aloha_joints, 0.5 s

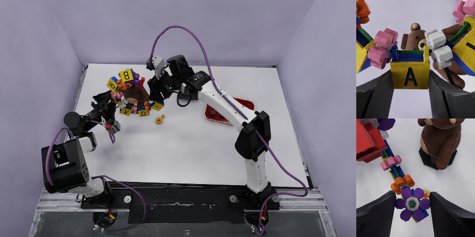R joints 41 116 114 -33 -23 -6, 373 107 242, 31 79 -53, 89 -43 -13, 44. L joints 19 85 26 70 66 67, 370 280 221, 67 -74 7, -12 -20 -97, 43. Camera -172 12 949, 52 0 -86, -1 -100 0
[0.327, 1.477, 0.447, 1.219, 1.157, 1.166, 0.49, 0.716, 2.030, 1.988, -0.578, -0.404, -0.113, 0.50]

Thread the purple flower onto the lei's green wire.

[0.327, 1.477, 0.447, 1.219, 1.157, 1.166, 0.00, 0.709, 1.986, 1.924, -0.492, -0.426, -0.090, 0.38]
